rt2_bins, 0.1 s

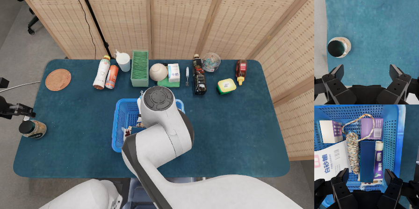R 306 39 192, 3 7 -100, -100 -2 -3, 68. L 288 551 266, 2 0 -100, 14 -99 0, 85. Camera 146 7 839, 38 3 -92, 9 -100 0

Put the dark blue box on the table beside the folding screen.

0 128 134 123 128 128 128 51 126 144 117 128 128 155 0
